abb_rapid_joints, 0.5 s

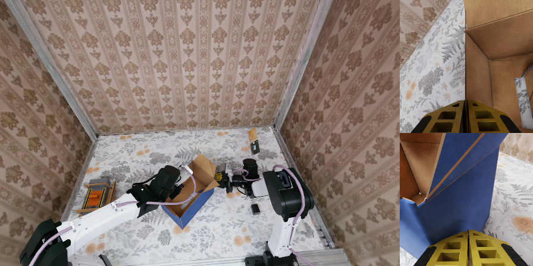R joints 6 109 37 39 -66 -28, 343 -122 89, 26 94 -23, 96 -27 -5, 0. L joints -48 84 58 -17 -22 18, 316 46 182, 73 -25 -64, -63 -63 -46, 3. Camera -89 -35 896, 67 -4 -74, -7 -100 -1
T_ROB_R: MoveAbsJ [5.6,108.8,37.4,38.9,-65.6,-27.7], vmax, fine, tool0;
T_ROB_R: g_MoveTo 0.0;
T_ROB_L: MoveAbsJ [-48.2,84.2,57.8,-16.9,-21.9,17.6], vmax, fine, tool0;
T_ROB_L: g_MoveTo 2.8;

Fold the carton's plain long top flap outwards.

T_ROB_R: MoveAbsJ [6.0,106.2,37.2,39.9,-65.7,-27.0], vmax, fine, tool0;
T_ROB_L: MoveAbsJ [-48.2,84.2,57.8,-16.9,-21.9,17.4], vmax, fine, tool0;
T_ROB_L: g_MoveTo 0.0;
